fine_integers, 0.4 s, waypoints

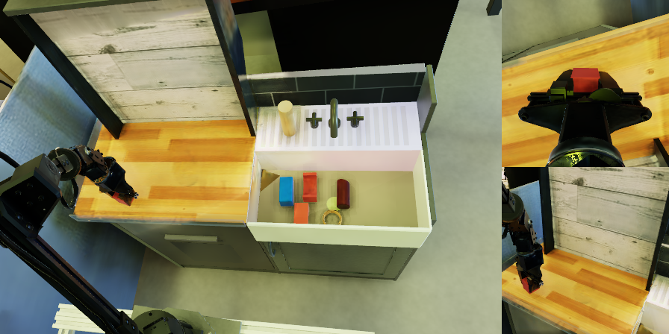R 264 187 47, 0 0 -100, 23 97 0, 29. Camera 11 -251 700, 44 24 -87, 15 -97 -19
26406,18734,4691,3633,31194,12,2897

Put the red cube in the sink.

27375,3675,4578,2437,31304,-18,0
